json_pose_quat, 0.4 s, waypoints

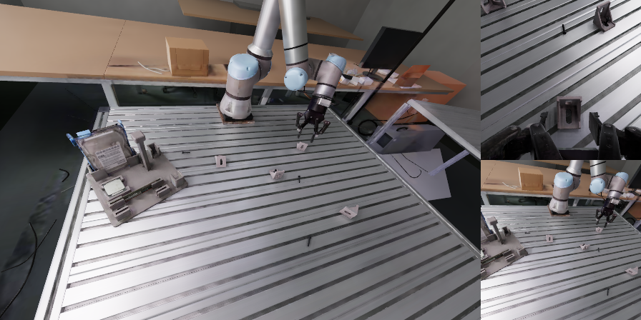R 252 242 45, 42 -27 -86, -55 -83 0, 54. Camera 721 -290 508, -61 32 -73, 29 94 17
{"arm": {"position": [0.252, 0.242, 0.045], "rotation": [0.073, 0.924, -0.278, 0.250], "gripper": 0.054}}

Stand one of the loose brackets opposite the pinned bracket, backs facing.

{"arm": {"position": [0.264, 0.233, 0.019], "rotation": [0.073, 0.926, -0.275, 0.250], "gripper": 0.050}}
